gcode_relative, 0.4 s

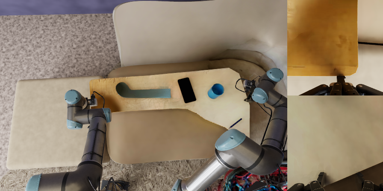R 704 -532 53, -7 1 -100, 99 -15 -8, 62. L 489 477 54, 0 -2 -100, -97 -25 1, 1. Camera 243 96 1340, 29 3 -96, 11 -99 0

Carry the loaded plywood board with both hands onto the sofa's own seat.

T1 G91 G1 X5.6 Y-22.3 Z-0.3 A0.0 B0.0 C0.0 S61.6
T2 G91 G1 X3.6 Y-22.4 Z0.1 A-0.1 B0.0 C0.5 S0.3
